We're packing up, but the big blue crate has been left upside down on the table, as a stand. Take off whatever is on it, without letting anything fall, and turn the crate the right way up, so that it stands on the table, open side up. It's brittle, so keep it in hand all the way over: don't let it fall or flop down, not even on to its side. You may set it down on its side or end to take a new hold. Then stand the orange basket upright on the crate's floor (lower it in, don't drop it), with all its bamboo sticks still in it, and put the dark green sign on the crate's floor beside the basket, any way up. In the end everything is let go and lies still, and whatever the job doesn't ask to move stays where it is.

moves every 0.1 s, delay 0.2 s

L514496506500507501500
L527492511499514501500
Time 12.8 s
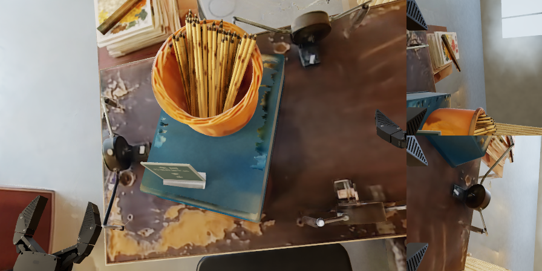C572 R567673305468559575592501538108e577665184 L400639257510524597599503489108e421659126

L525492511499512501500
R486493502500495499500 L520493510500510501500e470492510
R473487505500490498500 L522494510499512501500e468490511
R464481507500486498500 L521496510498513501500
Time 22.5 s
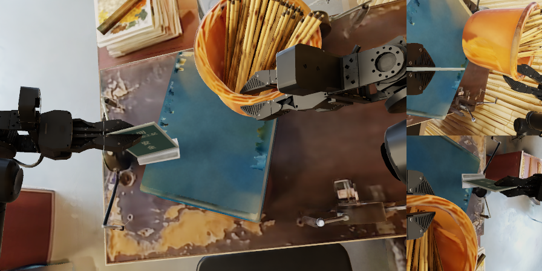C572 R492633296430570513503485599023e588627239 L433644285584554509522482404004e375620196

R533499512500508500490 L478497529500489500497
R532500513499509500490 L479499530500488500497
R532500514499509500490 L479501531500487499497
R532501514499509499490 L480501529500488499497
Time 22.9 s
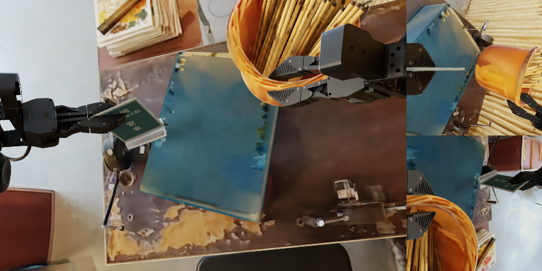C572 R504632301432570521515485598023e594627236 L423643296581554522537482409004e376619199

R532503517499509499490 L482505530500488500497
R530505519500509500490 L483509532500487500497
R529506519500508500490 L485511530500488500497
R526516512499509500490 L488516529500488500497
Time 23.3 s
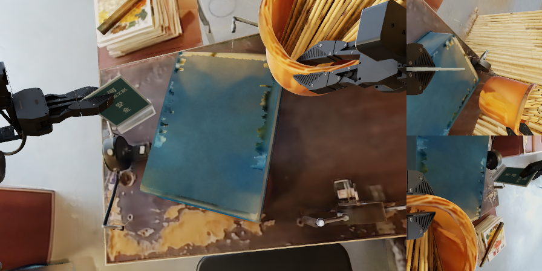C572 R516632308435570529526485595023e598626233 L415645308576554537553483417004e378619203

R524526507499510500490 L491520529500487499497
R520530502499510500490 L493523526500488499497
R515532495499509500490 L497528522499489499497
R511533490499509500490 L500530521499490500497
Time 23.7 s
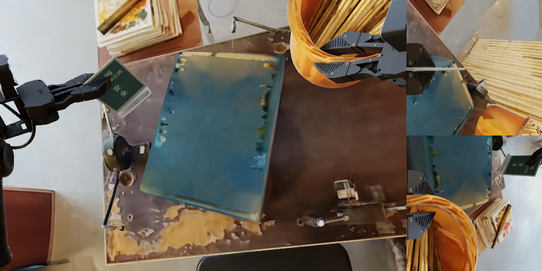C572 R526638314440570538539485591023e600630228 L410651320567554550567483428004e381621206

R509535486499508500490 L502531519499491500497e515519506
R508535486499508500490 L503532518500491499497e516520505
R508536486499508500490 L504532518500490498497
R507535486499507500490 L504533516499491499497
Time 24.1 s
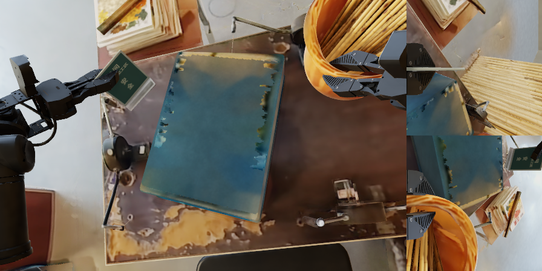C572 R531650311445570546550484585023e600639220 L409662329559554559577484438004e386627209

R505536487499505500490 L505532516499492499497
R503534490499503500490 L504532516500492500497
R502531492499503501490 L503530514500492500497
R501520495 L502519507499496499497
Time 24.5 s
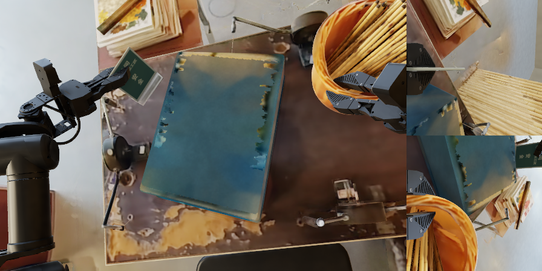C572 R535663307450570550558484580023e599647210 L410674337551554567584483449004e392632211

R500517497e501503491 L502516503499498499497
R500516499e502501492 L500516503
R501518498 L502517503500499500497
R501516498 L501516502
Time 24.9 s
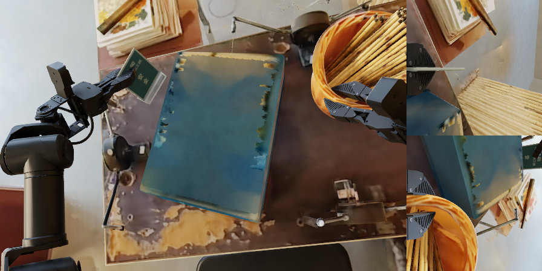C572 R535671306450570552560485578023e598651204 L410681340547554570587482454004e396635213

R499511498 L502511502500499500497
R499510498 L502508501
R499509498 L501508500
R499510498 L501510499
